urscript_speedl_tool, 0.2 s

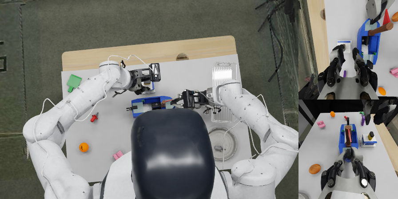R 101 1528 239, -93 35 -9, -10 0 100, 11. L -12 1500 312, 53 85 6, 12 0 -99, 24. Camera 1625, 0 99 16, 100 0 0

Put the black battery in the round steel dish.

speedl(in_tool([0.000, 0.000, 0.000, 0.00, 0.00, 0.00]), a=5) # right
rq_move(255) # right
speedl(in_tool([0.004, 0.129, -0.011, -0.04, -0.38, 0.00]), a=5) # left
rq_move(205) # left
